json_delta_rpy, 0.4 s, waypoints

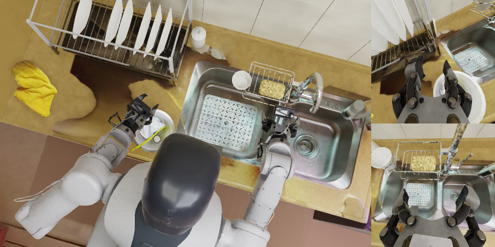R 459 -238 181, 80 14 -59, 16 -99 -1, 121. L 327 219 173, 92 -18 -36, -26 -94 -20, 46. Camera 63 -32 1831, 14 6 -99, 38 -92 0

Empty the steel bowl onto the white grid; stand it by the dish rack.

{"left": {"position": {"x": -86.8, "y": -56.7, "z": -55.3}, "rotation": {"roll": 20.9, "pitch": 11.3, "yaw": -13.8}, "grip": 0.26}}
